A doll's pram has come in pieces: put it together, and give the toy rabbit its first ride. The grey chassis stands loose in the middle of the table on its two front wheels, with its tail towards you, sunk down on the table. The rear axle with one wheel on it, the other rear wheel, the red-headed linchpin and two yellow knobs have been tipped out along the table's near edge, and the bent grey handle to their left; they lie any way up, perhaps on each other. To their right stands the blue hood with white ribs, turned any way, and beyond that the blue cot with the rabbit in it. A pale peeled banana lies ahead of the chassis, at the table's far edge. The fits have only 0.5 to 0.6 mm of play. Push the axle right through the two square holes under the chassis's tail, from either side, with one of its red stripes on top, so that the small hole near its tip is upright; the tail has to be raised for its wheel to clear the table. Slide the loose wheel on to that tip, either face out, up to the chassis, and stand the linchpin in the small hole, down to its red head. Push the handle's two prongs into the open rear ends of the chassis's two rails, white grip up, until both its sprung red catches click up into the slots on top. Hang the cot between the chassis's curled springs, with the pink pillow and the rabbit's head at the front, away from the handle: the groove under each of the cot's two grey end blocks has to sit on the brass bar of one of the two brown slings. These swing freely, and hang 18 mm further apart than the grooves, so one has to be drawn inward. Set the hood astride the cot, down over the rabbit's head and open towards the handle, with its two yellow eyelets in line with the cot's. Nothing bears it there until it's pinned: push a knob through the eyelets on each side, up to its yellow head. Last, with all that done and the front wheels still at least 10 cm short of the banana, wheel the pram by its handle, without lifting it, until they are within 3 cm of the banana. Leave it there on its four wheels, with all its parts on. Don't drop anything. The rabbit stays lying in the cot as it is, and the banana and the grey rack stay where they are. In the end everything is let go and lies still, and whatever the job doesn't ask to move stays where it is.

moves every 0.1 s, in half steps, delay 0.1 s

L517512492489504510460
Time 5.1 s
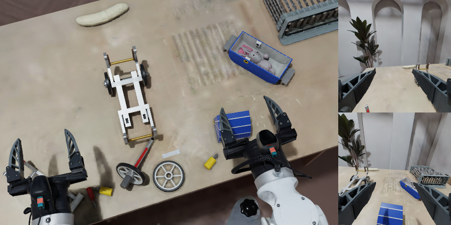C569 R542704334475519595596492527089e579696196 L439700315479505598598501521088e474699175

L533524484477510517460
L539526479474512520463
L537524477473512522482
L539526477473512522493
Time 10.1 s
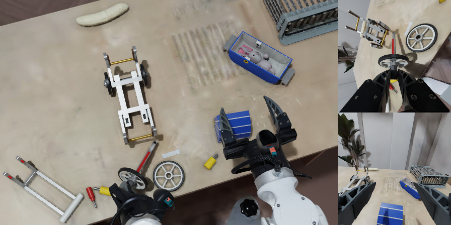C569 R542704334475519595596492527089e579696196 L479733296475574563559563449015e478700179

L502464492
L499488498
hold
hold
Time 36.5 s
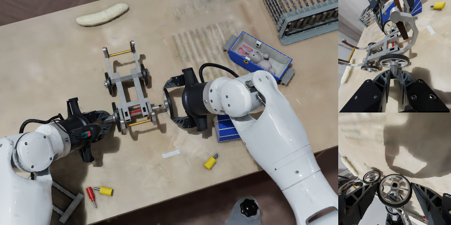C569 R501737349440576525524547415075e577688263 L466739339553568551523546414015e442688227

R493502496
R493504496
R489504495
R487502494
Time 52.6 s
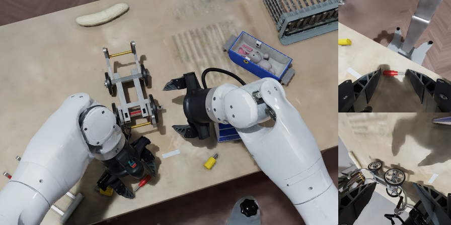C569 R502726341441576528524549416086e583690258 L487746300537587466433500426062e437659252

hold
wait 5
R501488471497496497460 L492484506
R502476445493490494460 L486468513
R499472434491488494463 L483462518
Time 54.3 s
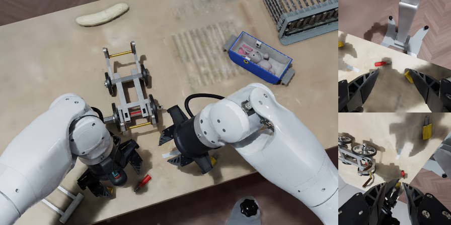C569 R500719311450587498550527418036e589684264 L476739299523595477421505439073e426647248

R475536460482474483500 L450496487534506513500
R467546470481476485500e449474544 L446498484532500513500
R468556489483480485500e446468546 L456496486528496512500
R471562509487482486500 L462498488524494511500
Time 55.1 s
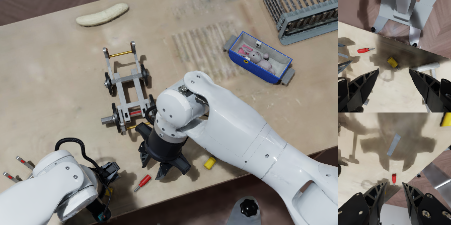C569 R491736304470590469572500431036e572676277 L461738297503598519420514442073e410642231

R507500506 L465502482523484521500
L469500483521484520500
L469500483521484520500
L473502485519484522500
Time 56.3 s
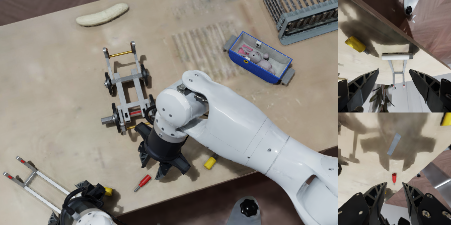C569 R491736305471591469572500431036e573673279 L443738290448574543439503421073e415648236

L496506499505492514500
L494508498505494514500e559458580
L501490519510498515500
L508486525508500508500
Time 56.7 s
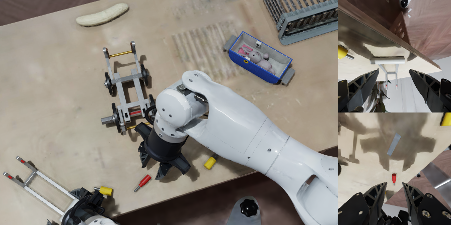C569 R491736305471591469572500431036e573673279 L440740287438567540445499417073e422645246

L506494508
hold
hold
hold
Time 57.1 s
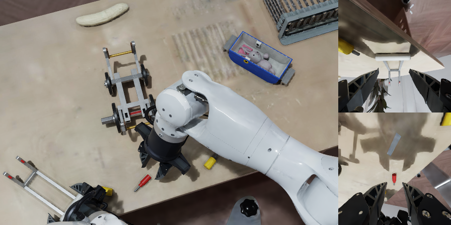C569 R491736305471591469572500431036e573673279 L441739289437566541445499417073e425643249

hold
R491520494 L487514509502500501500
R485538488 L476528519
R486544482 L472532513
R488540482 L473528509
R491532487 L478524506
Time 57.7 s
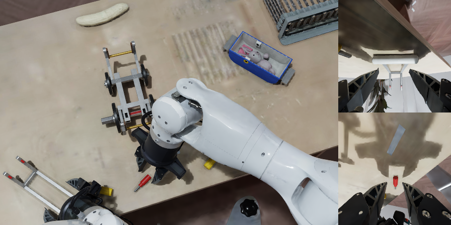C569 R488742303470591470572501431036e571675278 L437743293437565543444500417073e424646247

R493526488 L482520506
R496516493500500500465 L489512501501498498464
R498508493500500500465 L496504499501498498464
R499504496500500500480 L499502498500498500477
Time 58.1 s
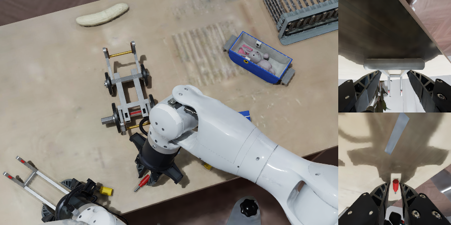C569 R487746302470591470572500431016e570676277 L434746294437565542445500417055e423648246

R501502496500500500490 L501500498500500500486
R501502498500500500490 L502500499500500500486
R501504498500500500490 L500500500500500500486
R501482498 L500480500
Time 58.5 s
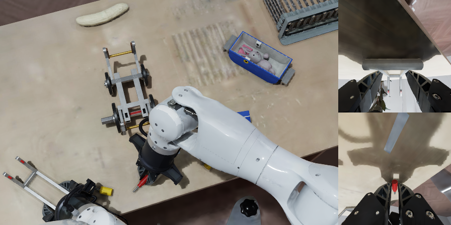C569 R487746302470591470572501431012e570676277 L433746294436565542445500416052e423648246

R500462500 L500460500
R499450502 L498448506
R499446504 L496446507e480468489
R499466504 L497466505e486482490
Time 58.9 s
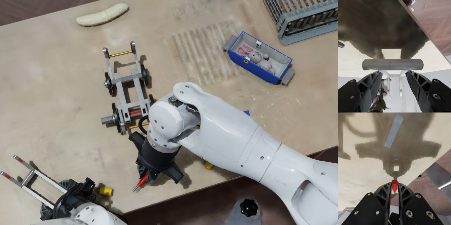C569 R487739301471591469572500431012e571675278 L434739294437565542445500417052e422644245

R497486503 L495488503
hold
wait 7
R519496515512490503490
R535494530523480506490
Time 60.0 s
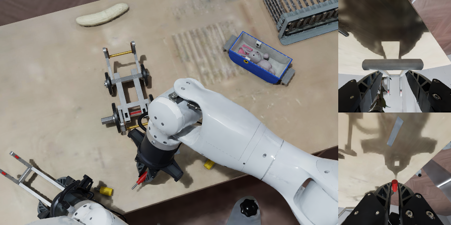C569 R488736302470591471573502432012e573674278 L434736294437565542445500416052e420642244

R544494539528476505490
R542494536528476505490
R540494536527476507490
R539494533527476507490
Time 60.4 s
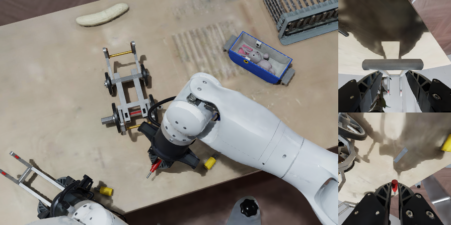C569 R496734309469594483583518447012e582672279 L434736294437565542445500416052e420642244

R535494530528476505490e549476501
R534496528528476505490e549474501
R530494533528476505490
R525494530527476507490
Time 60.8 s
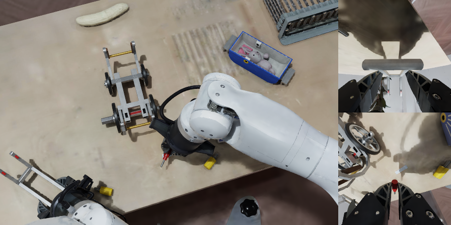C569 R502733316466594497589531468012e591668279 L434736294437565542445500416052e420642244

R520494526527476507490
R520496524527476507490
R519496522525476507490
R519498522526476505490
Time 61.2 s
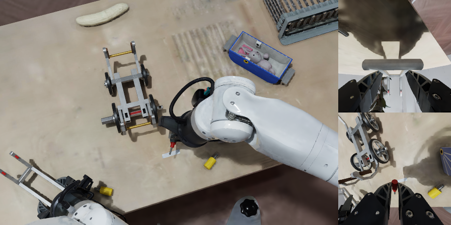C569 R506730323459591510591541492012e598665277 L434736294437565542445500416052e420642244

R513498522526476505490
R512498518525476507490
R511498520525476507490
R512500518523478506490
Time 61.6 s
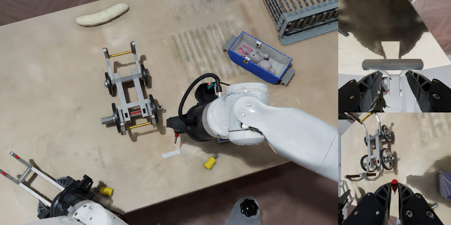C569 R508728329452585520587545518012e604664274 L434736294437565542445500416052e420642244

R508498517525478507490
R508498517526476505490
R506500516524476504490
R504500518525476507490
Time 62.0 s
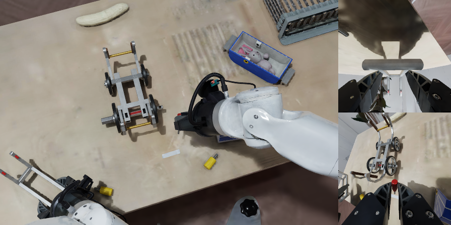C569 R509726334443578527580544541012e608662272 L434736294437565542445500416052e420642244

R502500517525476507490
R502500517524478504490
R499498518526478505490
R497496520525476507490
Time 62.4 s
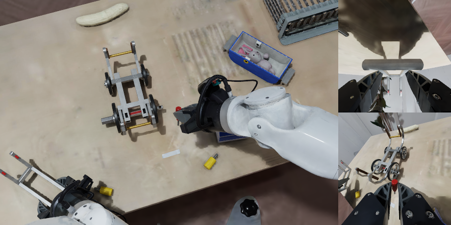C569 R508725338434568531568537563012e610661271 L434736294437565542445500416052e420642244

R495498517525476507490
R493498519526478505490
R486498515526478505490
R477496515525476507490
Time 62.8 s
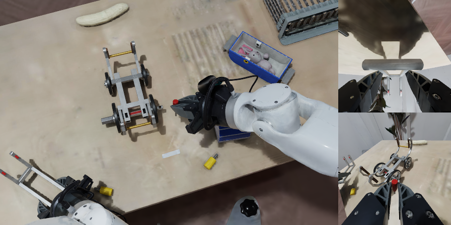C569 R506723342425558531554526580012e610660272 L434736294437565542445500416052e420642244

R474496512525476507490
R474496514528476505490
R472498511525476507490
R475500510521480506490
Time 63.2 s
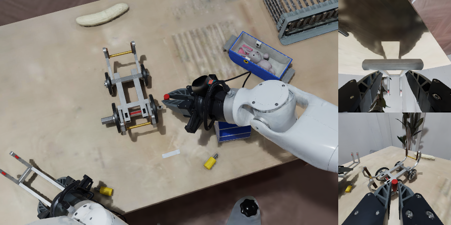C569 R500721345417548528537511592012e607661274 L434736294437565542445500416052e420642244

R484504506514486502490
R489510501506492500490
R495516503504496501490
R496520499
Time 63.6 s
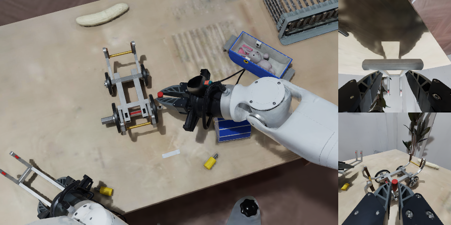C569 R497721346413543525528502596012e603662276 L434736294437565542445500416052e420642244

R497522497502498499490
R495522495
R497520495500496500490
R499516496
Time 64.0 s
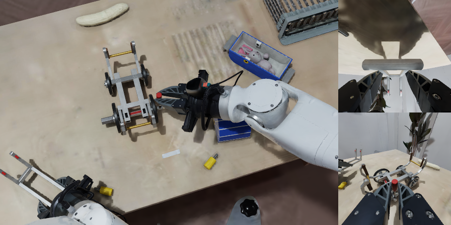C569 R497724347413542524527501596012e601663277 L434736294437565542445500416052e420642244

R499510496
R499506496
R499506496
R499506496
R499506496
R499506496
R499504496
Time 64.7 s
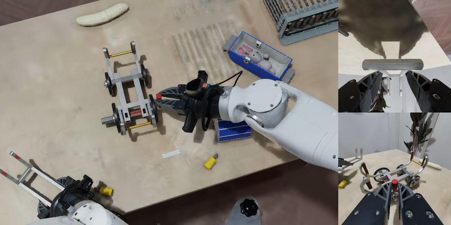C569 R497725347412542523526501597012e601663277 L434736294437565542445500416052e420642244

hold
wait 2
R500506500
R501512502502502499490
R501516502
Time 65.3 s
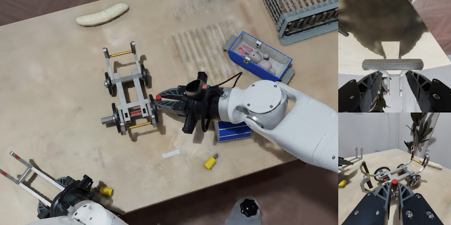C569 R497726346413542524526500596012e600664277 L434736294437565542445500416052e420642244

R500510500
R500504500
hold
hold
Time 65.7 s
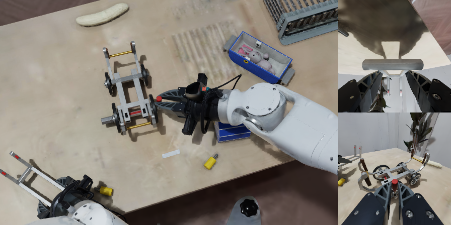C569 R497728346413543524527500596012e600664277 L434736294437565542445500416052e420642244

hold
R499502502
hold
R502504501
R500506500
R500508500
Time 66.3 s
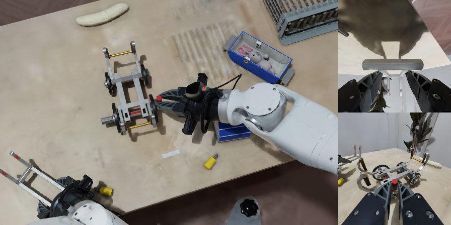C569 R497728347413543525527500596012e600665277 L434736294437565542445500416052e420642244

R500508500
R500510500
R500510500
R501506498
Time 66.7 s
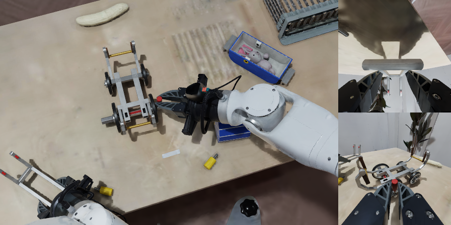C569 R497730347413542525527499596012e599665277 L434736294437565542445500416052e420642244

hold
hold
hold
R500506500
R500512500
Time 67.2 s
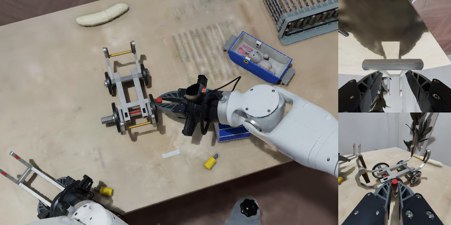C569 R497730347413543525527500596012e599665277 L434736294437565542445500416052e420642244

R500512500
R500510500
R500508500501500498490
R498510499
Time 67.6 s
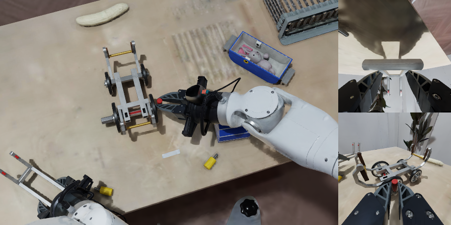C569 R497732347413543525527499596012e598666277 L434736294437565542445500416052e420642244

R498510501
R499508502
R500504500
R501504498
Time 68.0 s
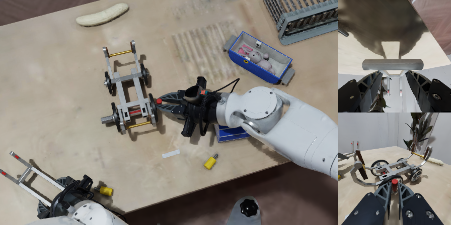C569 R497733347413543525527499596012e597667277 L434736294437565542445500416052e420642244

R501504498
R501504498
R501504498
R501504498
R501504498
R501504498
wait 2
R501504498
hold
R501504498498500499514
R501504498498500499512
R501502498498500499508
R499494502
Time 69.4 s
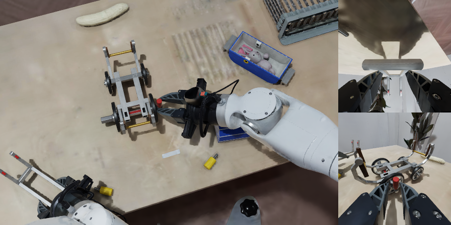C569 R497735346413544524527500596022e597667277 L434736294437565542445500416052e420642244

R499492504
R499494504
R523482498
R546472490502500501500
R540464496514492495500
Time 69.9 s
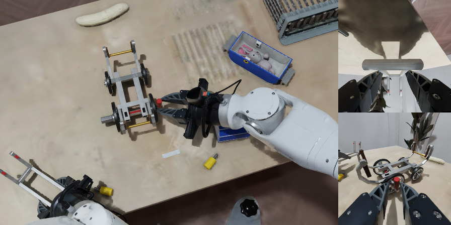C569 R499732345413544524526500596023e599665276 L434736294437565542445500416052e420642244

R518462501523484490500
R498460506528480489500
R492462508530480489500
R489468510530480487519
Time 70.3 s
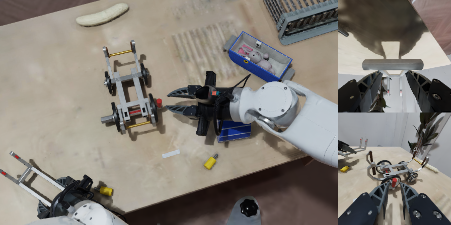C569 R503725346414546522515482597023e604660276 L434736294437565542445500416052e420642244

R491470510530480487519
R489474510530480489511
R489478510528480489500
R488484507528480489500 L526494486489508493490
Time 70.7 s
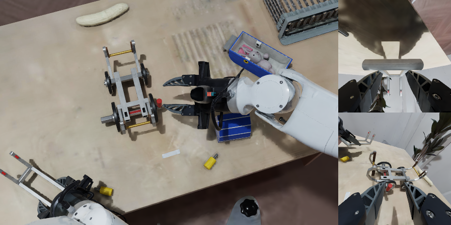C569 R501720347415549519498461592042e603656279 L434736294437565542445500416052e420642244

R489486510528480489500 L555490473479514486490
R492492506517488492500 L542488482487510488490
R492492506519488493500 L542486484487512488490
R492494506525482490500 L556486478479516484490e496468501
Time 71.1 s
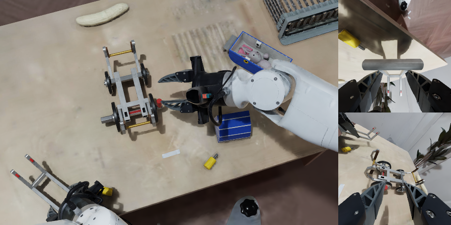C569 R499718349416552518484446583042e601654281 L442735290445574539438495422052e418640243

R492494506516488494500 L538488489489510489490e504470509
R492496508517490492500 L537482502490510491490
R492498508526484488500 L555482494481516485490
R487496509530480489500 L563480498478518482490
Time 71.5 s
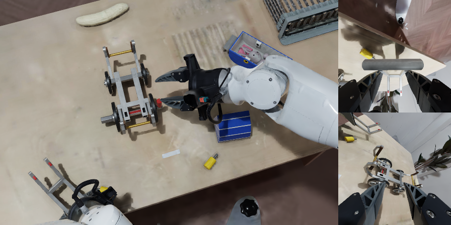C569 R498717350418555517472436571042e600653283 L452733287456584533430492429052e418635243

R489498510528480489500 L556482499478516482490e506472508
R488500507528480489500 L556482507478516482490e511468513
R487500509530480489500 L556478517479518484490
R489506510528480487500 L556478521480518482490
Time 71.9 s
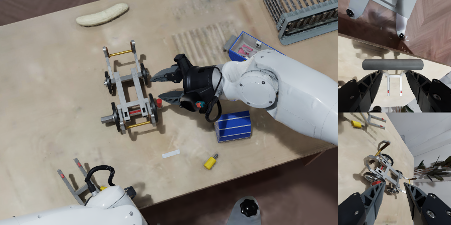C569 R496717352420558517457425551042e597651285 L464730286472594521420490440052e419631244

R489508510528480487500 L556482517478518482490
R487508509530480489500 L554482523477516484490
R490512508528480489500 L553484525477516484490
R490518508528480489500 L554484531478518482490
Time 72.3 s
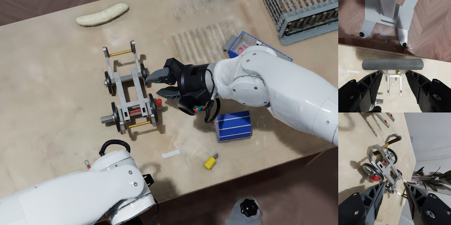C569 R494719354423561518444421526042e593650286 L476726289487599507412491453052e422629248

R489520510528480489500 L553486533478518482490e540490536
R490526508528480487500 L551486543477518484490e549492540
R490526508526482488500 L547482550481516487490
R493518504516488494500 L532490534488508491490
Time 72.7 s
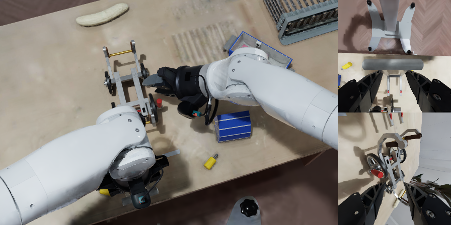C569 R492724355426564520435424501042e589650288 L485722296500600490406496467052e429629254

R495516505514490493500 L524496525489508493490
R495518505517490492500 L521496528489508493490
R493516504514490493500 L521494530492506492490e539492523
R495512503512492495500 L519498522493506494490e536488520
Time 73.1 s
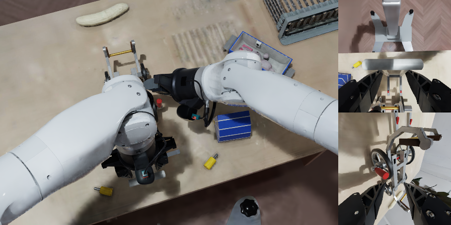C569 R490728356427565522432428487042e586650288 L490721302505598482404500473052e436630258

R497506503507496498500 L510494517
L507496514
L501500513
L500500515
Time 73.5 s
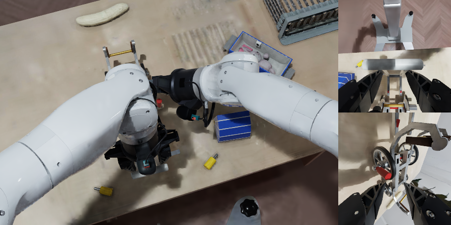C569 R490729357427565523431429482042e585651289 L491720306506598480403501474052e440628260

L501500513e518490509
L501500513498500499490e518488509
L502496517
L503498511
